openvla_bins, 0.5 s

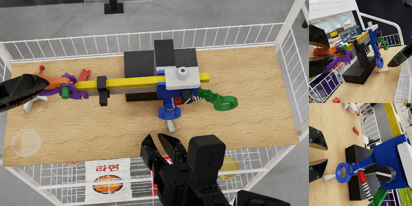R 2 74 733, -34 -48 81, 93 -6 35, 18. L -194 -29 607, 75 -35 56, -47 31 83, 13. Camera 774, 0 -43 -90

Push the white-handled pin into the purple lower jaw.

147 129 145 130 154 107 48 128 128 128 128 128 128 0
